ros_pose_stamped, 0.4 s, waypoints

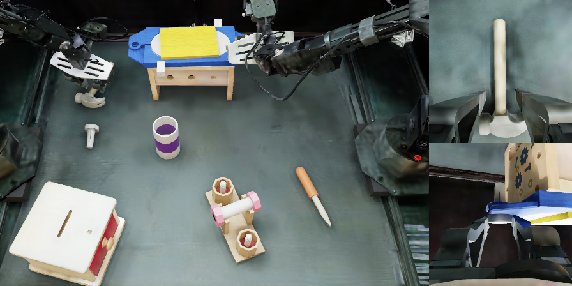R 254 -115 158, 84 23 -50, -27 96 0, 29. L 228 274 22, 25 -8 -96, -34 -94 -1, 39. Camera -500 -11 857, 55 -3 -84, -2 -100 2
right_pose: {position: {x: 0.2539, y: -0.1154, z: 0.1578}, orientation: {x: -0.117, y: 0.857, z: 0.066, w: 0.497}}
right_gripper: {position: 0.0292}
left_pose: {position: {x: 0.2278, y: 0.2744, z: 0.0219}, orientation: {x: 0.976, y: -0.171, z: 0.134, w: 0.020}}
left_gripper: {position: 0.0394}

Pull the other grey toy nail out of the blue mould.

right_pose: {position: {x: 0.2561, y: -0.1155, z: 0.1723}, orientation: {x: -0.117, y: 0.857, z: 0.067, w: 0.498}}
right_gripper: {position: 0.0176}
left_pose: {position: {x: 0.2270, y: 0.2751, z: 0.0445}, orientation: {x: 0.975, y: -0.176, z: 0.132, w: 0.018}}
left_gripper: {position: 0.0402}
